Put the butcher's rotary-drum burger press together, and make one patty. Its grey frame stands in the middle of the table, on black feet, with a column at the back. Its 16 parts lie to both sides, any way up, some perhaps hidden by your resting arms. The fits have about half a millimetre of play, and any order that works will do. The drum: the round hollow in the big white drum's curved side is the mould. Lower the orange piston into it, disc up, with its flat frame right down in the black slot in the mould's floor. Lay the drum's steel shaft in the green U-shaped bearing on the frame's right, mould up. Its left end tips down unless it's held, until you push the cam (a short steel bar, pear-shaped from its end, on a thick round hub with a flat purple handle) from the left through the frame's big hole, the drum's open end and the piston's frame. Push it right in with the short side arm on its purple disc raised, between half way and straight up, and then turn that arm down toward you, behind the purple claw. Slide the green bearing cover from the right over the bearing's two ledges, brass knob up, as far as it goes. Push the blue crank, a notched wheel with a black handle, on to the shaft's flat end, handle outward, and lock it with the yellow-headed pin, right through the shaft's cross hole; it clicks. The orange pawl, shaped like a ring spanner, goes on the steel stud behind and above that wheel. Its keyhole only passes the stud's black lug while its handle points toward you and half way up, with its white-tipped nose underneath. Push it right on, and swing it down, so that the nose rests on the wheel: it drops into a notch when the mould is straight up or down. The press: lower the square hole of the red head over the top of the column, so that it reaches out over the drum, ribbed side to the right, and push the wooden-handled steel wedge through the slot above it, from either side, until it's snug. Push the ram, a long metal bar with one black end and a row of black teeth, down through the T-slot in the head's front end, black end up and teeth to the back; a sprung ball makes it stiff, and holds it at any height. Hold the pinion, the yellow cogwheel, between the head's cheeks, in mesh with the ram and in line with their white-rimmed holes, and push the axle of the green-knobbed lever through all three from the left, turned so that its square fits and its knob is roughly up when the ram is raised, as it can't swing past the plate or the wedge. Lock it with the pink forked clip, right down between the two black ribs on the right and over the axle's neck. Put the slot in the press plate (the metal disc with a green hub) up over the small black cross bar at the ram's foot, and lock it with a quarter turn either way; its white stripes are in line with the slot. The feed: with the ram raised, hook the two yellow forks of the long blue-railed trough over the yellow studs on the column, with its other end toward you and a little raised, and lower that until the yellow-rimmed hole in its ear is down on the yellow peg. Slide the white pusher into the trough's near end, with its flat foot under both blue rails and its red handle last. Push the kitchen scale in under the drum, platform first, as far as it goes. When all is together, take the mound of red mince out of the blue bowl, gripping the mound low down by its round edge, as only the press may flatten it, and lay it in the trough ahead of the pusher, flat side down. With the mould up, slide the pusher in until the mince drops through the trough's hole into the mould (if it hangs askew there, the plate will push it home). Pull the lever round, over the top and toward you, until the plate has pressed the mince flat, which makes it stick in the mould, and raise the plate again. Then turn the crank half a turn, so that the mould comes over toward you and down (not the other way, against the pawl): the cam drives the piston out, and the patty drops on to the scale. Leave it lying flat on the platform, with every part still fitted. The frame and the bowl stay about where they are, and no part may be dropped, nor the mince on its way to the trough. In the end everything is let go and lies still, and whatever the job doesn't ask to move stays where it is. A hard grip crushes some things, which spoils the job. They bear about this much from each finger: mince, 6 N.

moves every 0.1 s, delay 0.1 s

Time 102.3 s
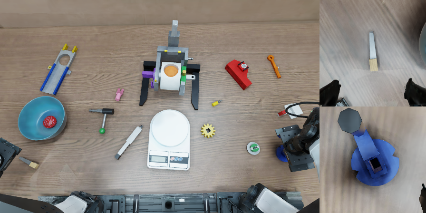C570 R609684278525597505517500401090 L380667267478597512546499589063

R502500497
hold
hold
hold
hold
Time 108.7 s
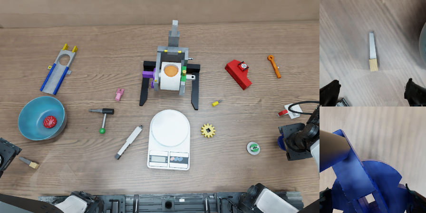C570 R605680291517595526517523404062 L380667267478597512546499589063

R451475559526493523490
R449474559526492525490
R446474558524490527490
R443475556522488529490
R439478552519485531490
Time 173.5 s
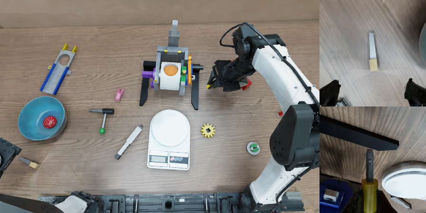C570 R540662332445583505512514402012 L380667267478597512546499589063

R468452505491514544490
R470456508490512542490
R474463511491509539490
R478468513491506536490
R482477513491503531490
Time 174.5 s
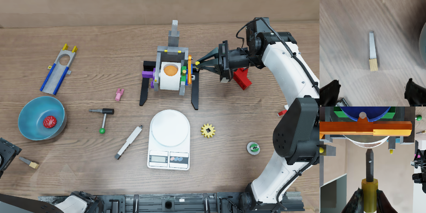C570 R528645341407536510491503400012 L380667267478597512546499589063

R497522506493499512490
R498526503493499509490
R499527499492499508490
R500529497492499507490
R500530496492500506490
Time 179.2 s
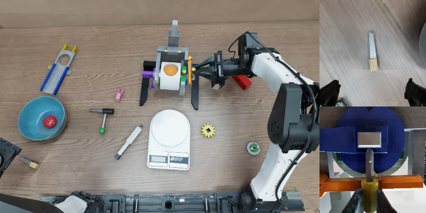C570 R527659343404526508491498400012 L380667267478597512546499589063

R500503499
R500504499
R499504500
R498504500
R498504499
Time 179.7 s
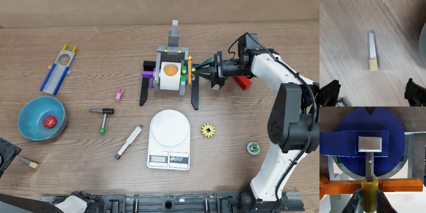C570 R527660343404526508491498400012 L380667267478597512546499589063

R498504499
R498503499
R498503499
R498503499
R498503499
R498503499
R499503499
R500503500
R500502500
R500502500
R500502500
hold
R500504500
R500506500
R500507500
R500508500
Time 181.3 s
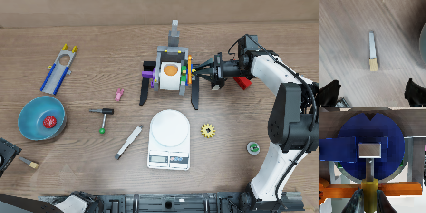C570 R528661343404526509490498400012 L380667267478597512546499589063

R499509500
R499511499
R499512500
R499512500
R499511500
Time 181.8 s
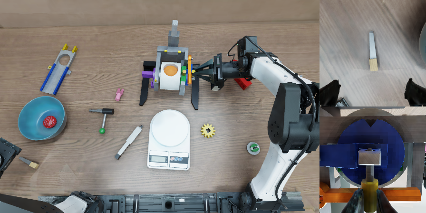C570 R528662342404526509490499400012 L380667267478597512546499589063

R499510500
R499510500
R499510500
R499509500
R499509500
R499508500
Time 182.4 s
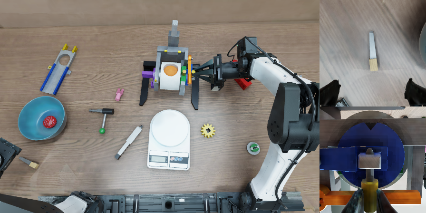C570 R528664342404526509490498401012 L380667267478597512546499589063

R499504500
hold
hold
R500501500500499500526
R499501500500499500526
R500500501501499500518
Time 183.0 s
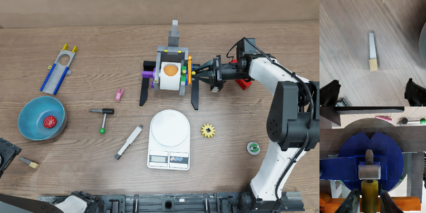C570 R528666342404526508490495401036 L380667267478597512546499589063

R500494502
R500494502
R500494503
R511492504508499499500
R522490504513499498500
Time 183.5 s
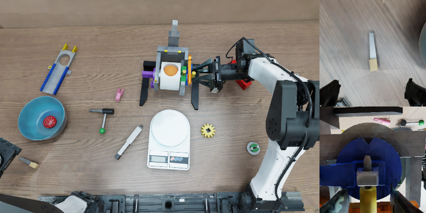C570 R528665342404527507491496400037 L380667267478597512546499589063

R529494505516499496500
R535498507516499493500
R532503508520496488500
R527506510527493484500
R526507511532489481540
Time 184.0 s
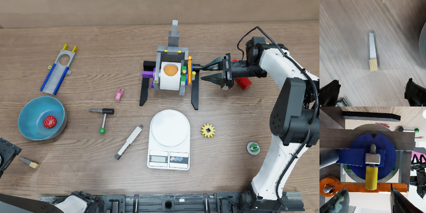C570 R538664343407537508498516401047 L380667267478597512546499589063

R527508510532487478540
R529509511533485477531
R530510510533483476513
R531511509532480475507
R532511509531479474500
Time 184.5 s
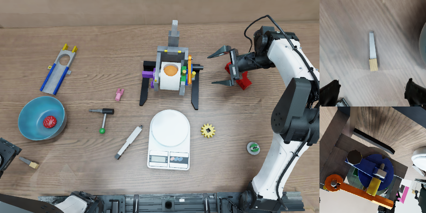C570 R545665347417556508523547415088 L380667267478597512546499589063

R533512509530477474500
R534512508528475474500
R536512508526473474500
R537512508525472474500
R538512508524471474500
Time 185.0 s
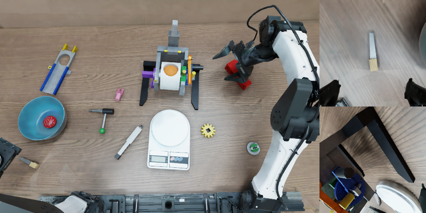C570 R555667350435576508562559448089 L380667267478597512546499589063

R539511508522470474500
R539510508519469473500
R540510508518468473500
R538510509516466473500
R537509509514465474500
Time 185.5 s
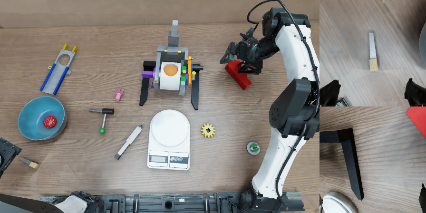C570 R567670354461592509592539497089 L380667267478597512546499589063

R535509509511465474500
R535509508509466475500
R533509507507468477500
R530509507505470479500
R525508507503475482500
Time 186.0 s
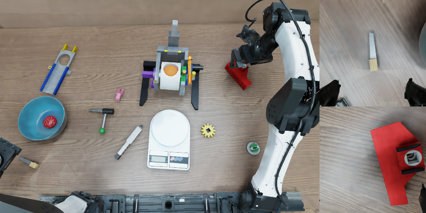C570 R577673357482598508593514535089 L380667267478597512546499589063

R521507507502478484500
R515506505501484488500
R511505504500488491500
R507503503500493494500
R506501501500497496500
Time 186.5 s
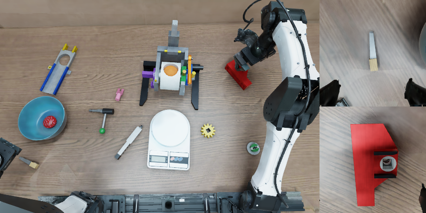C570 R581675360494600508584501554089 L380667267478597512546499589063

R504500500
R503500500
R502500500
R502500500
hold
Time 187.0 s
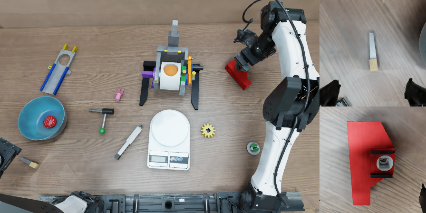C570 R582675360495600507584500555089 L380667267478597512546499589063

hold
hold
hold
R500508500
R500516501498501500500
R500525499497501500500
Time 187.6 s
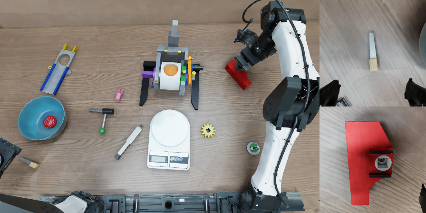C570 R582676360496600508584499555089 L380667267478597512546499589063

R499533498496501500500
R498536497496501500500
R498535495496501500500
R498527494496501500500
R498524494497501500500
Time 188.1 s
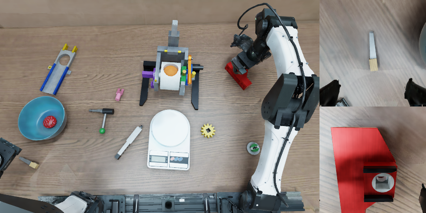C570 R582685361496600507583499555089 L380667267478597512546499589063

R499522495
R499522494497501501500
R499519494497501501500
R499516495497501501500
R499517494497501501500
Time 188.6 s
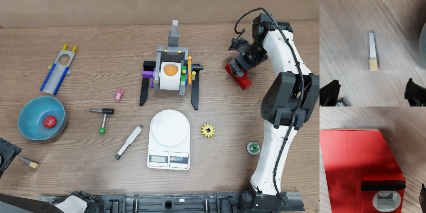C570 R582690362497600508583498555089 L380667267478597512546499589063

R499517495497501501500
R498518495
R498519495
R498516494
R498514493
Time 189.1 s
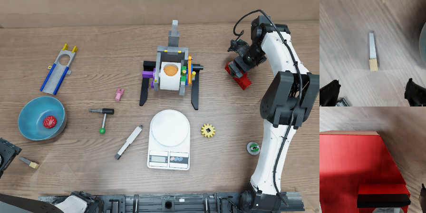C570 R582693362497600508583499555089 L380667267478597512546499589063

R498511494
R498510494
R498510494
R498510494
R498509495
R499506497
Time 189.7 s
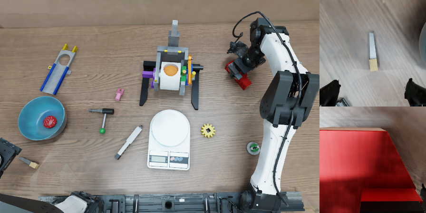C570 R582695361496600506583500555089 L380667267478597512546499589063

R499503499
hold
hold
hold
R500500500501501500460
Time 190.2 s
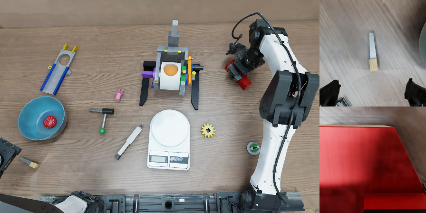C570 R582696361496600505584500555089 L380667267478597512546499589063

R500500500501500500460
R500498499500500500460
R500497499500500500460
R501497500500500500460
R501497500500500500460
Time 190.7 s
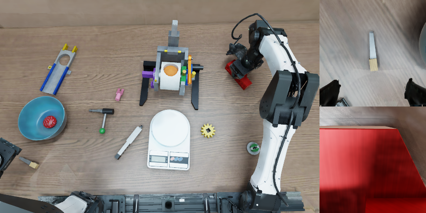C570 R581696361496600506584500555059 L380667267478597512546499589063

R501487501
R501477503502499499490
R501467503502499499490
R501457507503499499490
R502460513506500499490
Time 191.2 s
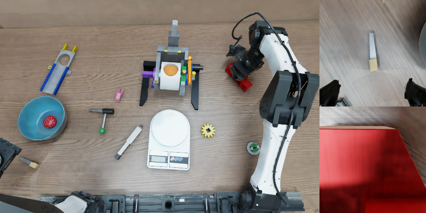C570 R581692357495600499584505554059 L380667267478597512546499589063

R502469518509500499490
R502480513507500499490
R501482511506499499490
R501482511506499499490
R501482511506499499490
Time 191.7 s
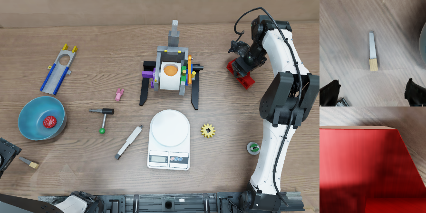C570 R581689358496600501584503554059 L380667267478597512546499589063

R501483510506500499490
R501487507504500500490
R501489503
R501490504
R500494501
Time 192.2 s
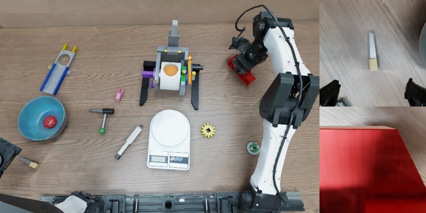C570 R581687361496600505584501555059 L380667267478597512546499589063

R500495500
R500495500
R500495500
R501496500
R501496501
R501496500
R501496501
R501496501
R501496500
R501497501
R501497501
hold
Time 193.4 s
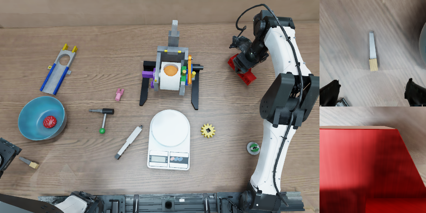C570 R581686361496600505584500555059 L380667267478597512546499589063

hold
hold
R489492502505493506490 L500499513503505500500
R478482504510488512490 L501498527506511500500
R466471508516482517490 L500495542510517502500
R459465510520478519490 L499493554512521503500
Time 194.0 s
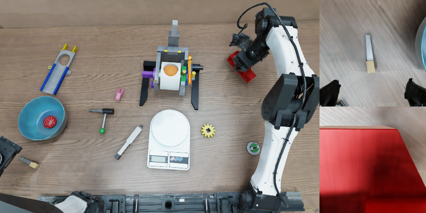C570 R577677365487597519578498563059 L380668274479596519554495584063

R454462512523475520490 L499488564515525504500
R450462510524472520490 L501486570516527505500
R446461509525470519490 L507484574517529505500
R443459508526469518490 L512483574517530505500
R441457505527468516490 L518481573517531505500
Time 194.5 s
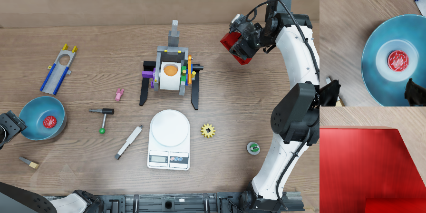C570 R565658372464582545559482579059 L380664298481589542577487563063

R441455502527468516490 L522481572517531505500
R442454496527467514490 L527479570517531505500
R443453493527467513490 L531479568517531505500
R444454488528467512490 L537478566518531505500
R445456485528466511490 L540478564518531505500
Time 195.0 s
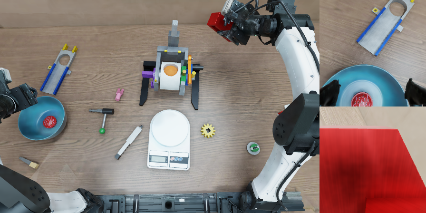C570 R546634376435550557531449580059 L390656328496574567596485522063

R447460479528466510490 L546478560518532505500
R449463476528466509490 L548478557518532505500
R450467472528467508490 L553477552518532505500
R452470469528467507490 L555477549518532505500
R454477466527468506490 L559476545518532505500
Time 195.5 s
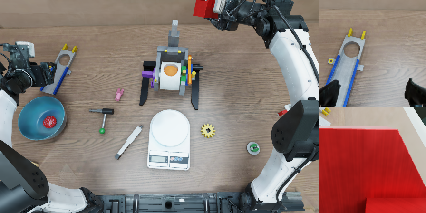C570 R530616373415523547511420559059 L406650348517559579598491485063

R457482464526469505490 L561477542519531505500
R461490462524471503490 L565477536519531505500
R464496462523472502490 L567478532519532504500
R468503464522474502490 L569479527519532504500
R471508465522476502490 L570480523520532504500
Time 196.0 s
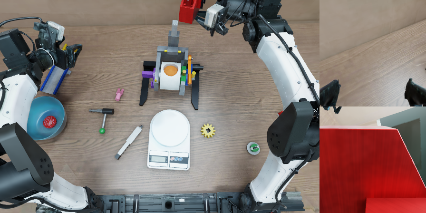C570 R515604360402503519500401517059 L433641364547539579584508446063

R476521471516480501490 L573481516520532504500
R479530477511484500490 L573481512520532504500
R485540487505489500490 L574482506521531503500
R490548494501493500490 L573483503521531503500
R494551502495496499490 L572487497520531502500
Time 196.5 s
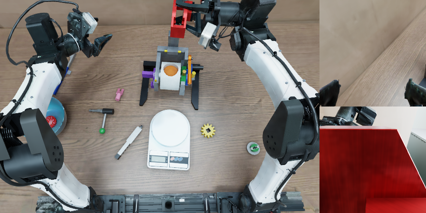C570 R509605351400498503501400490059 L459634370571524566560528425063

R495552507490498498490 L571488494520530502500
R495546509490499498490 L565490490519528502500
R495543510490500499490 L560492488518525501500
R495542510490500499490 L549493489516522501500
R495541511490500499490 L542496489513519501500
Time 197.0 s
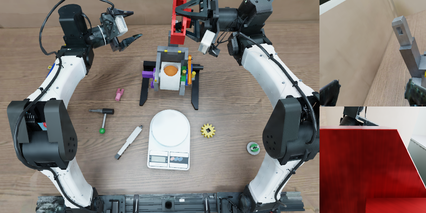C570 R509608350400499501501401490059 L484630367589512543533549419063

R495541511489500499490 L532498492511514500500
R495540511489500499490 L527498493510512500500
R496536510489500499490 L517500496505508500500
R497524507493500499490 L510501498503505500500
R499508503 L506501500502503500500
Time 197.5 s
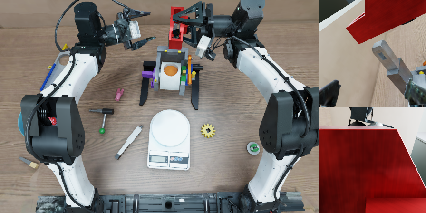C570 R508618353400500500500400499059 L493628365594509534523557421063

L505501500502503500500
R500497500 L505502500502503500500
R500497500 L505502500501503500500
R500497500 L504502500
R500497500 L503501500
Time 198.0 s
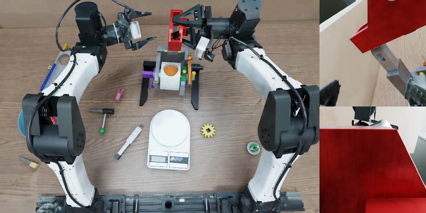C570 R508619353400500500500400500059 L494629365594508532522558421063

R500497500
R500496500
R500497500
R500496500
R500496499
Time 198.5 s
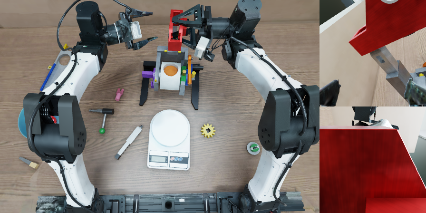C570 R508619353400500501500400500059 L494628365595508531521558421063

R499498500
R498501500
R499500500
hold
hold
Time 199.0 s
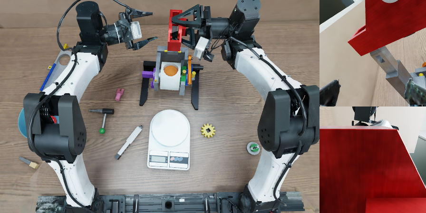C570 R507619353400500501500400500059 L494629365595508531521558421063

hold
R500501501501501500490
R500502501
R500503500
R500503500
R500504499
R500504499
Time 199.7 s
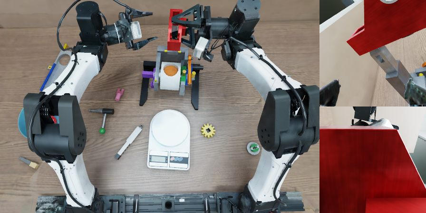C570 R507619353400500502500400498059 L494629365595508531521558421063

R500505499
R500505499
R500506499
R500507499
R500508499
R500508499
R500509499
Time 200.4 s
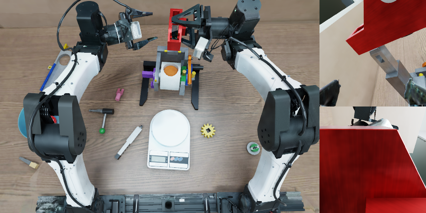C570 R507619353400500502500400497059 L494629365595508531521558421063

R500509499
R500509499
R500508500
R500508500
R500507500
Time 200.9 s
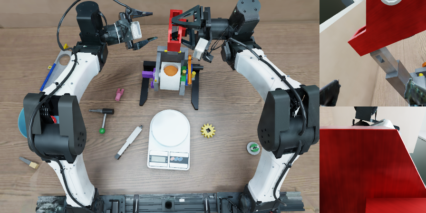C570 R507620353400500502500400498059 L494629365595508531521558421063

R500505500
R500504500
R500503501
R500503501
R500502501
R500502501
R500502501
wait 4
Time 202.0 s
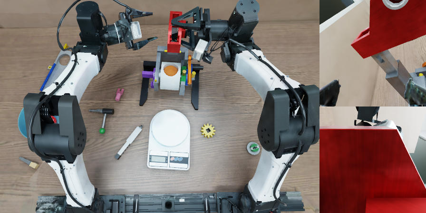C570 R507621353400500501500400498059 L494629365595508531521558421063

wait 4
R500500500501500500490
R500501501502500500490
R500503500
R500505500500500499490
R500506500498500499490
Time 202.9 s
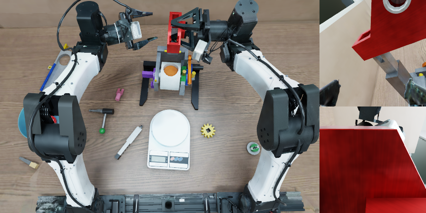C570 R507622353400500501500400498059 L494629365595508531521558421063

R500507499496501500490
R502504500497501501490
R503504501496501501490
R503502502498501501490
R503502501501501501490
